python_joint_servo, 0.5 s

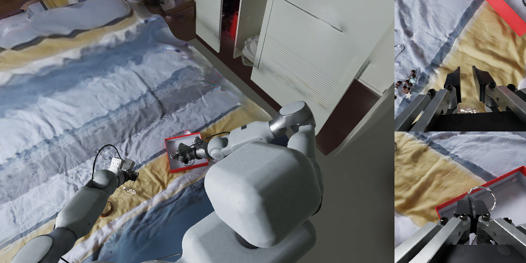R joints 6 40 -79 98 78 -7 14, 537 -72 82, 57 47 -68, 64 -77 0, 3. L joints -18 -42 81 -87 -74 28 10, 559 131 97, 32 -41 -86, -79 -62 0, 17. Camera -45 176 1228, 47 -32 -82, -56 -83 0
right.servo_j([0.102, 0.698, -1.383, 1.705, 1.369, -0.116, 0.249])
right.gripper.move(0.003)
left.servo_j([-0.322, -0.735, 1.406, -1.526, -1.292, 0.486, 0.177])
left.gripper.move(0.017)

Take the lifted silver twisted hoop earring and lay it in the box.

right.servo_j([0.099, 0.661, -1.349, 1.705, 1.482, -0.169, 0.346])
right.gripper.move(0.000)
left.servo_j([-0.318, -0.636, 1.432, -1.527, -1.392, 0.471, 0.085])
